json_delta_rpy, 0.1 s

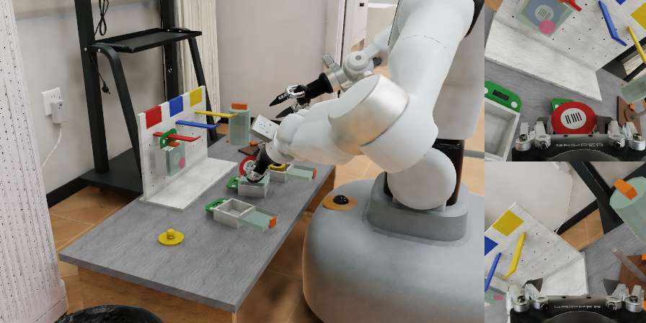R 468 -237 435, 79 40 -47, -2 -74 -67, 80. L 415 97 385, 62 -56 -55, -11 -76 65, 59. Camera -23 1165 877, 36 -85 -38, -92 -39 0

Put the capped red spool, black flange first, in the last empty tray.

{"right": {"position": {"x": 10.5, "y": -14.7, "z": 0.6}, "rotation": {"roll": -5.3, "pitch": -1.7, "yaw": 1.2}, "grip": 0.80}, "left": {"position": {"x": 0.5, "y": 8.2, "z": -2.8}, "rotation": {"roll": 4.3, "pitch": -1.1, "yaw": -2.4}, "grip": 0.45}}
